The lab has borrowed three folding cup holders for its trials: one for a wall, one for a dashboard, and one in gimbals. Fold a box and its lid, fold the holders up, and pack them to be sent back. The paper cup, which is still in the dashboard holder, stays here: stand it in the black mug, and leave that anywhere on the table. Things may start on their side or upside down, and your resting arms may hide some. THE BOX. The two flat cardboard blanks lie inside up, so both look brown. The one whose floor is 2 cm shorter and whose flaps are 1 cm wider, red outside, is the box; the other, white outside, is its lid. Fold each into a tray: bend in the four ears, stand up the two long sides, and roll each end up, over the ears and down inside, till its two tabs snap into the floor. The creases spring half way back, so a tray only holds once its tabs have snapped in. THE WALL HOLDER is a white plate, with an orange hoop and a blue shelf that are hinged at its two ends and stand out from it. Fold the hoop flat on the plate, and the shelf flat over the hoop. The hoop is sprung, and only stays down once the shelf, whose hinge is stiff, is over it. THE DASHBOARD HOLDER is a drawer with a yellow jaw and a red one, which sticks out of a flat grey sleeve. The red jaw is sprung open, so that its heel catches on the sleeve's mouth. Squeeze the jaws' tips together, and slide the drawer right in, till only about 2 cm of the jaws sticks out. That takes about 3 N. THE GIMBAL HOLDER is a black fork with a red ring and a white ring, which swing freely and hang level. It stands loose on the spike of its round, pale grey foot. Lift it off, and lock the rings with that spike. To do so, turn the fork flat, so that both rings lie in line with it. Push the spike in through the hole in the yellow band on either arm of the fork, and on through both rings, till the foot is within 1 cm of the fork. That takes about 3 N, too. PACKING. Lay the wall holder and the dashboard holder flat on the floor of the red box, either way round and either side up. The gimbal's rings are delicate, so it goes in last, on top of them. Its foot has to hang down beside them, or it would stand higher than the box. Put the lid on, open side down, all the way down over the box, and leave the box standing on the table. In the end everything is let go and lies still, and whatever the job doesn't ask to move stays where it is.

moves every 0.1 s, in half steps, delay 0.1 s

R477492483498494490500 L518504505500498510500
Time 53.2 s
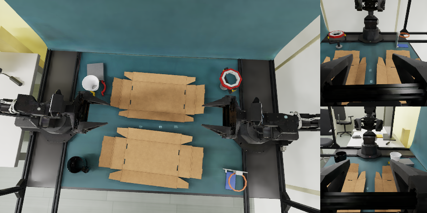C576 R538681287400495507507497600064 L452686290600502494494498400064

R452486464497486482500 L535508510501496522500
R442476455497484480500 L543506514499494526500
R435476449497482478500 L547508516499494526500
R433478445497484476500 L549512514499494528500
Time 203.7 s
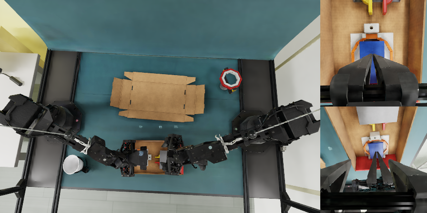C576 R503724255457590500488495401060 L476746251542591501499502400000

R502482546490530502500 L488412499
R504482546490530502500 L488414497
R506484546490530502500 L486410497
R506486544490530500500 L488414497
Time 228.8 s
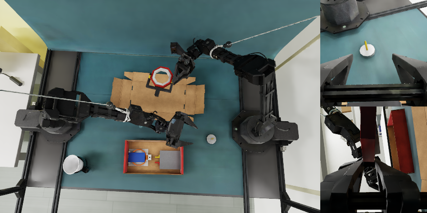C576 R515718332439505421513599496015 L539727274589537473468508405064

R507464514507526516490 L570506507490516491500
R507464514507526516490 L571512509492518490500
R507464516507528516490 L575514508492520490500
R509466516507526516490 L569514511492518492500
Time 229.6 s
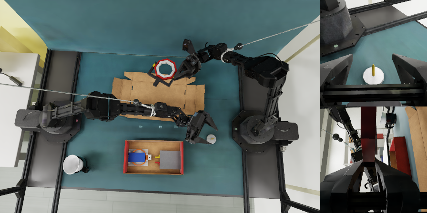C576 R516716337418501443503600498015 L562736273585527455453501412064

R504470506504508510490 L517504489
R504470502504506510490 L519500489
R504470500504504508490 L518502491
R504470500504502508490 L516500493
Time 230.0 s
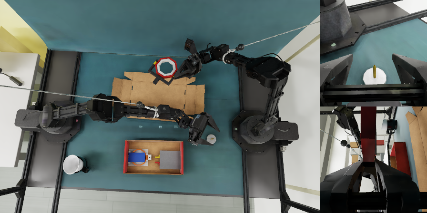C576 R516716338416500446501600498015 L565740272585527455453501412064

R502470502504502510490 L514496491
R502470502504502508490 L514494491
R504470500504502508490 L514496493
R504472500504502508490 L514496493
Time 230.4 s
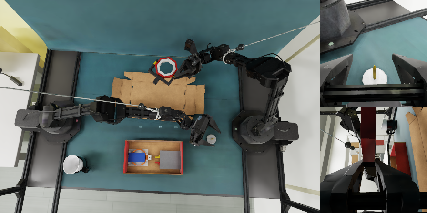C576 R516716338416500446501600498015 L567743271585527455453501412064

R504472502504502508490 L510490496
R504472502504502508490 L506486496
R502470502504502508490 L506482498
R502470502504502508490 L506482498
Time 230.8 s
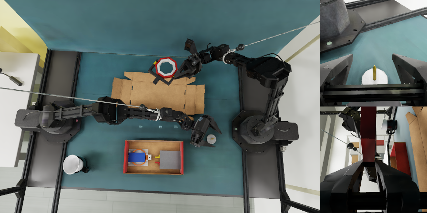C576 R516716338416500446501600498015 L567744270585527455452501412064

R504472502504504508490 L504482498
R504472502504502508490 L504482498
R504470502504502508490 L504482498
R504470500504502508490 L504482498
R504470502504502508490 L504480498
R504470502504502510490 L504482498
R504470500504502508490 L504482498
R504470500504502508490 L504482498
R504470500504502508490 L504482498
R504470502504502508490 L504482498
R504470500504502508490 L502484500
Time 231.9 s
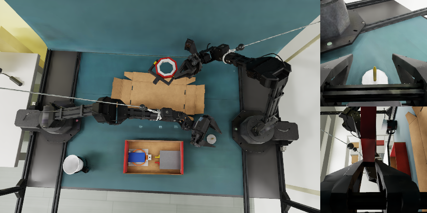C576 R516716338416500447501600498015 L568744270585527455453501412064

R502476502504502508490 L502484500
R502480502502502508490 L502484498
R504480502502502506490 L502486498
R504482502502502506490 L502486500
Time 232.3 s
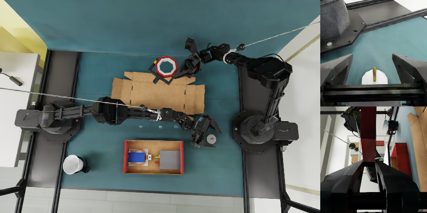C576 R516715338415499447500600499015 L568744270585527455453501412064

R504482502502502506490 L502484500
R502482500502502506490 L502484500
R502482500502502506490 L502484500
R502482500502502506490 L502484500
R504482500502500506490 L502484500
R504482500502500506490 L502484500
R502484500502502506490 L502486500
R502484500504502506490 L502486500
R502484500504502506490 L502486500
R502484500 L500490500
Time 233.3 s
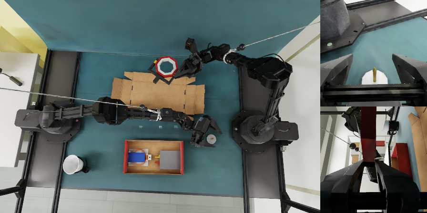C576 R517714338415499447499600499015 L568743270585527455453501412064

R502484500 L500492500
R502484500
R502486502
R502492502
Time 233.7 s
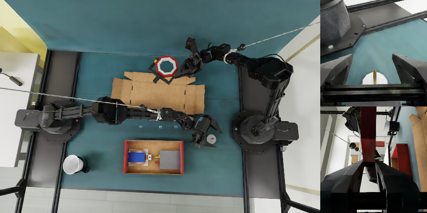C576 R517713338415498447498600500015 L568742270585526455453501412064

R502494502
R502496500
R502496500
R500494500
R500496500 L498504500
R500496500 L498504500
hold
L498504500
L498504500
L500506500
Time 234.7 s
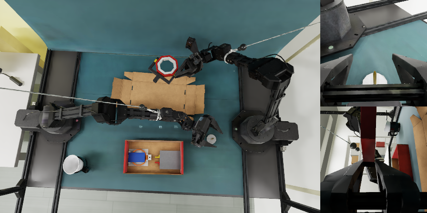C576 R517713338415498448497600500015 L568742270585526455453501412064

L500504500
L500504500
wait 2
L496514502504500506500
L492524504506500510500
L488528505509500514500
L488530505509500514500
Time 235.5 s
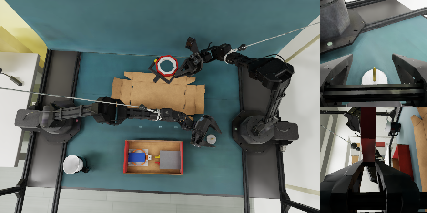C576 R517712338415498448497600500015 L567744270584530455453501412064

L488528507509500514500
L486530507509500514500
L486530507509500514500
L488530507509500514500
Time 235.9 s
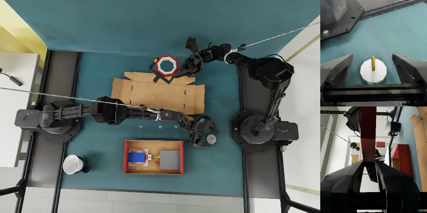C576 R517712338415498448497600500015 L565749271581539457453501412064

L488528507509500514500
L490526504509502512500
L492520504508502510500
L494520504506500508500
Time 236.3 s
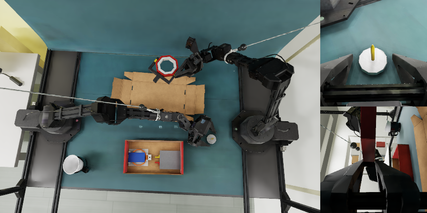C576 R517712338415498448497600500015 L564753272578546458452501412064

L496516504506500508500
L496518504506500508500
L496516504504500506500
L498514502502500502460
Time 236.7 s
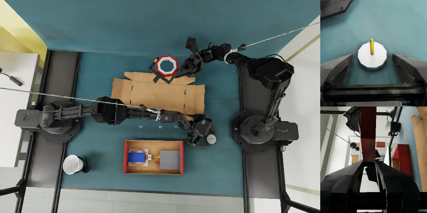C576 R517712338415498448497600500015 L562755272575552459452501412064

L500512504502500502460
L500512504502500502460
L500514504502500502460
L500514506500498500460
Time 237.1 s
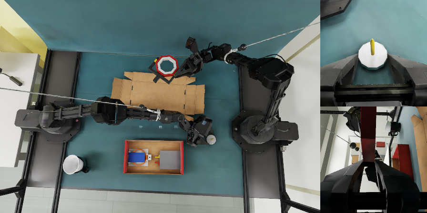C576 R517712338415498448497600500015 L562755272575553459451501413046

L500514504500498500460
L500516506
L498516504
L498516504
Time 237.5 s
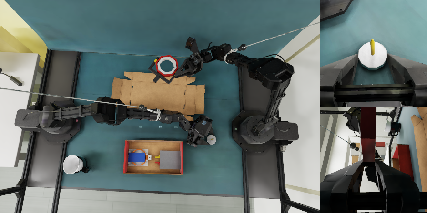C576 R517712338415498448497600500015 L562755272575552459451502413045

L498516506
L498518504
L498516504
L498518504
L498516504
L498516506
L498516504
L498516504
L498516504
L498516502
L498514502
L498516506
L498514502
L498516502
L498486502
L498454502
L498426504
L500406502
L511408511502494490490
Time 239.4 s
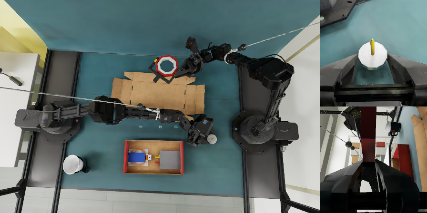C576 R517712338415498448497600500015 L562748272574553459452501412045

L523412521501488480490
L527420525501484476490
L528420533501480474490
L526418535501480474490
